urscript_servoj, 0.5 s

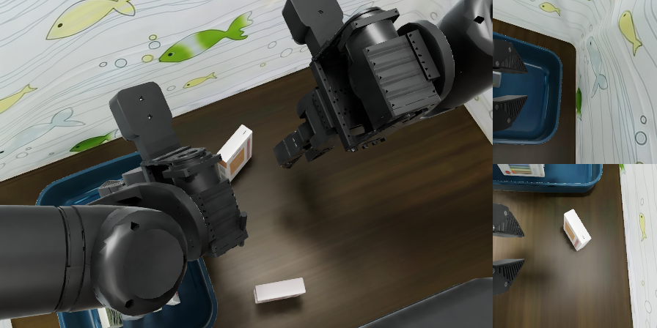R joints -99 -57 90 -134 -176 10 -78, 334 -94 229, 13 16 -98, 2 -99 -16, 29. L joints -135 26 -132 -142 169 -26 84, 388 153 211, 43 45 -78, 21 -89 -39, 29. Camera 159 55 766, 33 -13 -94, -36 -93 0
servoj([-1.7334, -0.9996, 1.5707, -2.3433, -3.0647, 0.1712, -1.3690]) # right
rq_move(187) # right
servoj([-2.3506, 0.4505, -2.3025, -2.4844, 2.9575, -0.4497, 1.4697]) # left
rq_move(186) # left

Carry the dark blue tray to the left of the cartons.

servoj([-1.7413, -1.0121, 1.5714, -2.3452, -3.0716, 0.1826, -1.3690]) # right
rq_move(183) # right
servoj([-2.3624, 0.4258, -2.3018, -2.4633, 2.9841, -0.4416, 1.4650]) # left
rq_move(183) # left
